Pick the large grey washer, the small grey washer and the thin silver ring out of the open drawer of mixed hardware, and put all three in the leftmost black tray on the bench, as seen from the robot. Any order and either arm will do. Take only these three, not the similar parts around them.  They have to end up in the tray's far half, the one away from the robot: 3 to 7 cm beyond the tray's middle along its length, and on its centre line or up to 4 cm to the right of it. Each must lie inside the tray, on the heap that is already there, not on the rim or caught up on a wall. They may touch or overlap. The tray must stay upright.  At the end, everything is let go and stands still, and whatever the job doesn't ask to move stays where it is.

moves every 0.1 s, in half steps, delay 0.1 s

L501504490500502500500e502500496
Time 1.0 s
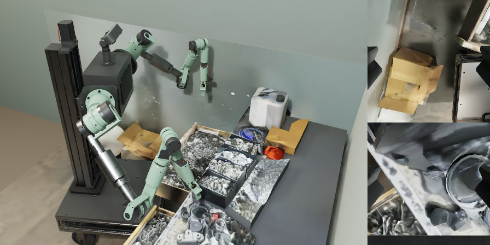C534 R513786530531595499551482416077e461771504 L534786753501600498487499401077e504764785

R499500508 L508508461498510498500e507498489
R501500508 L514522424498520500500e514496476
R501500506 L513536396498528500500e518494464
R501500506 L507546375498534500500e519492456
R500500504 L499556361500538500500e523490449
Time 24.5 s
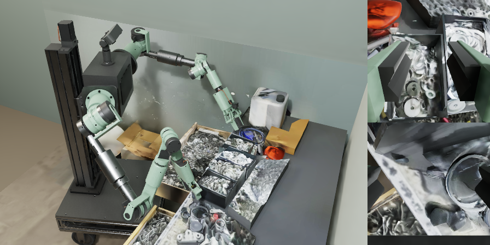C534 R513786530531595499551482416077e461771504 L571753612547576456443488419033e526711723

L508520483506504501500
L508518481506502501500
L508518481506502501500
L503510488
L505512491502502502500
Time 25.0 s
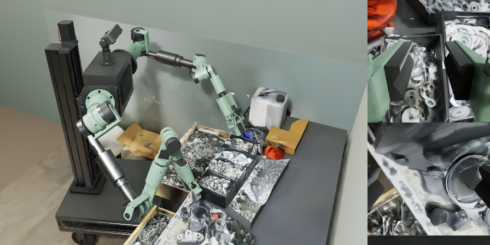C534 R513786530531595499551482416077e461771504 L573758608545579459441492420029e524710716

L507518487504504502500
L507518487506504501500
L505518489506502501500
L505516489504502502500
L505514489e495484487
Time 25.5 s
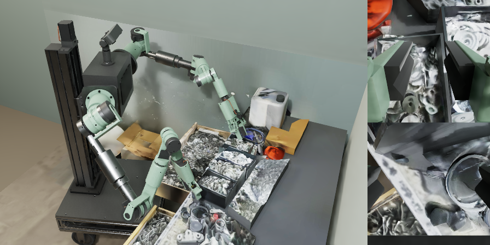C534 R513786530531595499551482416077e461771504 L575762605543582461439494421029e522709712

L503510492502502502500e497482490
L503508494504502502495
L504510496502500500495
L502510496502502500500
L502508496
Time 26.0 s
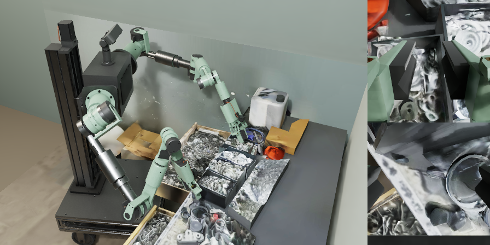C534 R513786530531595499551482416077e461771504 L576765603541583463437496422023e520707708

L502508496502500502500
L502508496
L502508496502502500500
L502508498e498486496
L500506498e500484498
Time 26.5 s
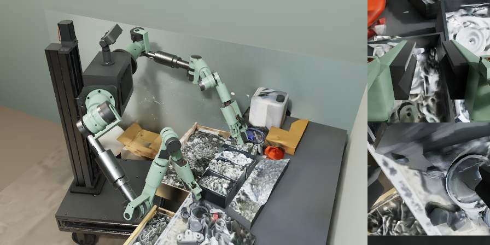C534 R513786530531595499551482416077e461771504 L576768602540584464437497423023e518707706

L502502498
L502504498502502500500
L502504498
L500504498
L500504498
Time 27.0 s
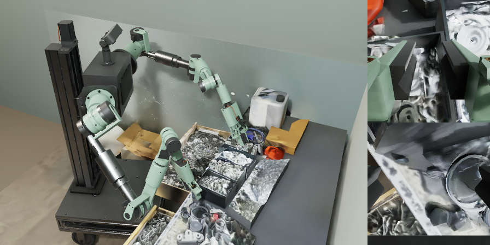C534 R513786530531595499551482416077e461771504 L577769602540584464436498423023e518705705

L502504498502500502500e495488492
L502504498e495484490
L502500496
L500504498
L500504498
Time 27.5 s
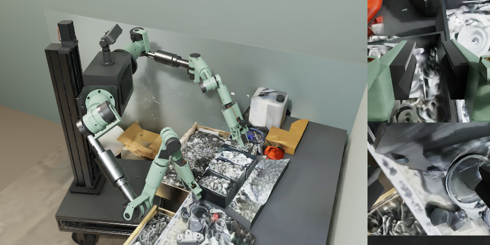C534 R513786530531595499551482416077e461771504 L577770602540585465436498423023e517704704

L502504498502502500500
hold
hold
hold
hold
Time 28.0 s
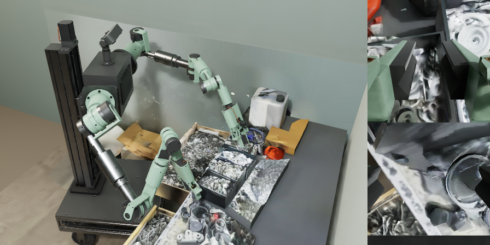C534 R513786530531595499551482416077e461771504 L577771601539585466436499423023e517704703

hold
L500504500500500500485
L500504500500500500485
L500504500500500500491
L500504498
L500506498
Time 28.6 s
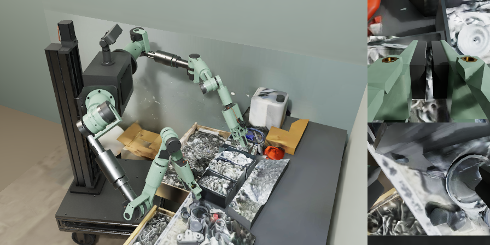C534 R513786530531595499551482416077e461771504 L577771601539585465436499423005e517704703

L500506500
Le500488502
L502502500e500486500
L502502500
L500504498
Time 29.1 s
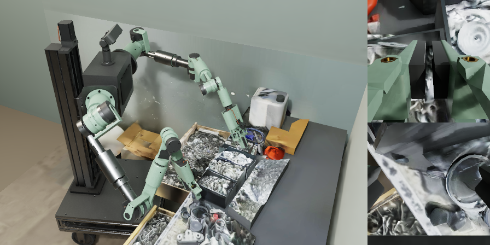C534 R513786530531595499551482416077e461771504 L577773601539585466436499424005e516703702

L502506500
L502504500
L500504498
hold
L500504500
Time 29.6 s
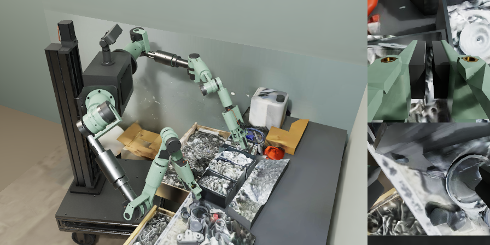C534 R513786530531595499551482416077e461771504 L578774601539585465436499423005e516704702

L500504500
L500504500e500488500
L500506500e500488500
hold
L500504500
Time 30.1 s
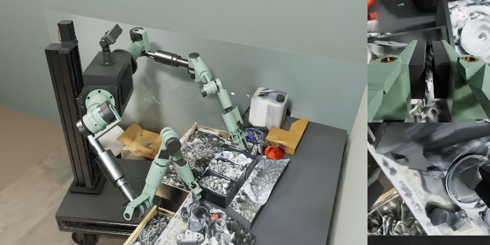C534 R513786530531595499551482416077e461771504 L578775601539585466436499423005e516703702

L500504500
L502504500
L502506498
L500506498
L498504500
L500504500
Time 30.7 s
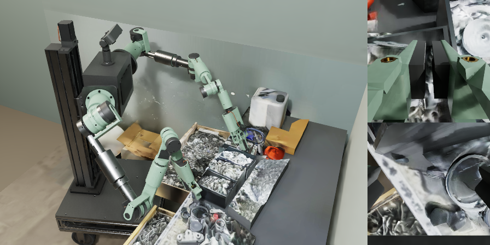C534 R513786530531595499551482416077e461771504 L578776601540585466436499423005e516703702

L502506500
L500506498e500488498
Le500486498
L500500500
L500500500
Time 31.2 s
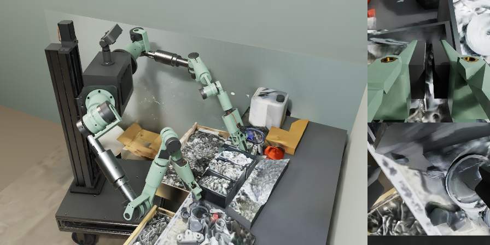C534 R513786530531595499551482416077e461771504 L578778601540585466436499423005e516702701

hold
hold
L500500500500500500494
L500500500500500500494
hold
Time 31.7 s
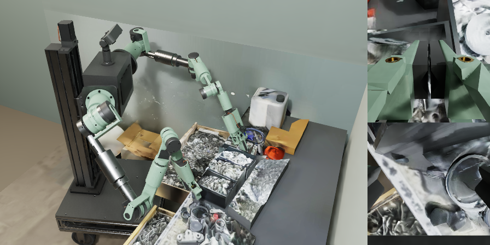C534 R513786530531595499551482416077e461771504 L578778601540585466436499423001e516702702

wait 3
L500502500
L500504500
L500504500
L502504502
L500504500
L500506500
L500504500
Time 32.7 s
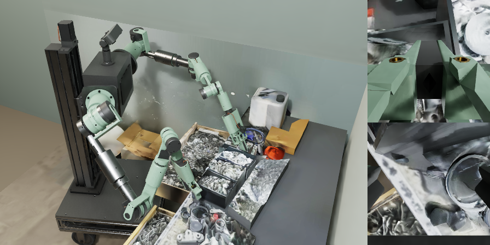C534 R513786530531595499551482416077e461771504 L578779601539585465436499424000e516703702

L500504500
L502504500
L500506500
L500504500e500490500
L500504500e500488500
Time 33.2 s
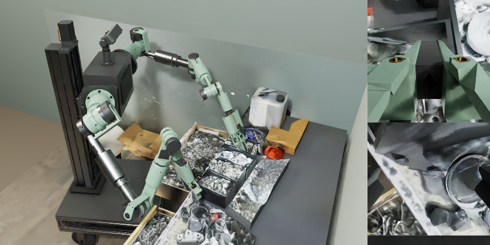C534 R513786530531595499551482416077e461771504 L578780601539585466436499423000e516703702

L500502500
hold
L500504500
L500504500
L500504500
hold
L500504500
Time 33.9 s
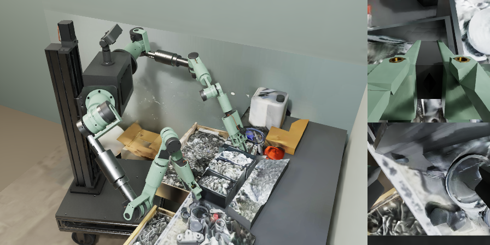C534 R513786530531595499551482416077e461771504 L578781601539585465436499424000e516702701

L500504500
L500500500
hold
hold
L498498500
L498496502
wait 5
L502500502
L504502504
L505502506
